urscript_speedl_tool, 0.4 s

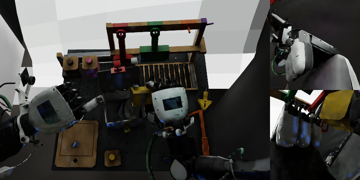R 28 733 329, -85 37 38, -2 69 -73, 47, tips 50 115 76, 54 44 81, 28 80 14, 41 79 -2, 54 79 -14. L -129 605 243, 68 73 5, 70 -67 23, 61, tips 37 -118 76, 38 -31 80, 23 -73 15, 37 -72 0, 53 -72 -12. Camera 851, -2 90 43, 100 2 0

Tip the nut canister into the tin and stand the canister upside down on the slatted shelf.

speedl(in_tool([-0.013, 0.005, 0.022, -0.26, 0.35, -0.22]), a=5) # right
rq_move(255) # right
set_thumb([0.000, 0.000, 0.000]) # right
set_index([0.000, 0.000, 0.000]) # right
set_middle([0.000, 0.000, 0.000]) # right
set_ring([0.000, 0.000, 0.000]) # right
set_little([0.000, 0.000, 0.000]) # right
speedl(in_tool([0.025, -0.095, -0.057, 0.22, 0.15, -0.17]), a=5) # left
rq_move(83) # left
set_thumb([0.000, 0.000, 0.000]) # left
set_index([0.000, 0.000, 0.000]) # left
set_middle([0.000, 0.000, 0.000]) # left
set_ring([0.000, 0.000, 0.000]) # left
set_little([0.000, 0.000, 0.000]) # left
